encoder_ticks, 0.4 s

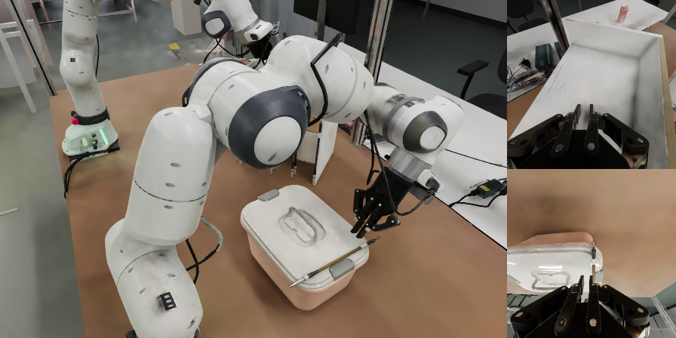R joints 5 21 -6 -100 1 89 -5, 488 -529 217, -52 -2 -85, 7 -100 -2, 15. L joints -9 20 -31 -101 19 148 -13, 630 93 333, 42 -30 -86, -56 -83 1, 23. Camera -12 -938 878, 36 70 -62, 89 -46 -1
2103,2287,1980,906,2061,3061,1993,15,1948,2271,1701,894,2268,3727,1897,23

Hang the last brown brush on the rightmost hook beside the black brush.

2095,2345,1974,967,2052,3022,1991,16,1941,2297,1713,887,2287,3744,1890,23
